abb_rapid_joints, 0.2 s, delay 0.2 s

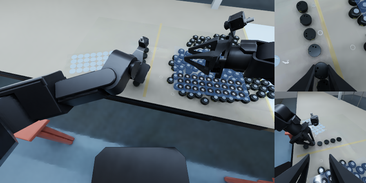R joints -29 58 41 -118 -64 16 26, 493 -136 161, 46 82 -34, 87 -49 0, 38. L joints 44 -23 -73 112 37 48 -72, 527 13 36, 49 -28 -82, -49 -87 0, 24. Torso joints 120. Base. Camera 217 24 422, 50 0 -87, 0 -100 0
T_ROB_R: MoveAbsJ [-29.3,58.3,40.9,-118.0,-64.3,15.7,26.4], vmax, fine, tool0;
T_ROB_R: g_MoveTo 37.6;
T_ROB_L: MoveAbsJ [44.4,-22.5,-73.2,112.0,37.5,48.3,-71.8], vmax, fine, tool0;
T_ROB_L: g_MoveTo 24.1;
Set_torso [120.0];
Set_base [0.0,0.0,0.0];

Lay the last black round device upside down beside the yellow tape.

T_ROB_R: g_MoveTo 38.7;
T_ROB_L: MoveAbsJ [44.5,-23.1,-73.2,111.6,37.8,47.8,-70.5], vmax, fine, tool0;
T_ROB_L: g_MoveTo 13.4;
